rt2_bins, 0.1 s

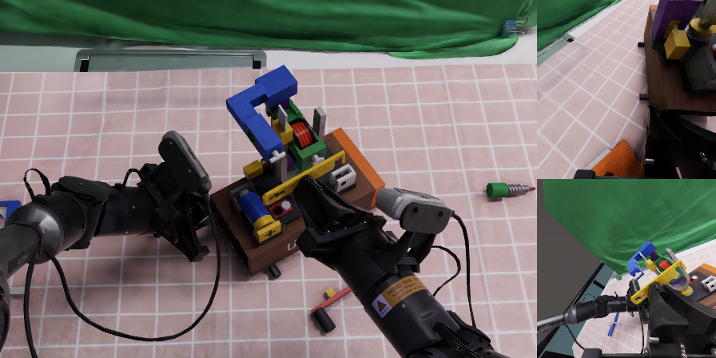R 342 -21 232, 83 54 -13, 32 -65 -69, 15. L 420 102 35, 39 -60 -70, -84 -54 0, 7. Camera -1 14 861, 49 1 -87, 3 -100 0

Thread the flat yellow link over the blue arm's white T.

0 128 128 128 128 128 128 255 128 128 128 128 128 128 255
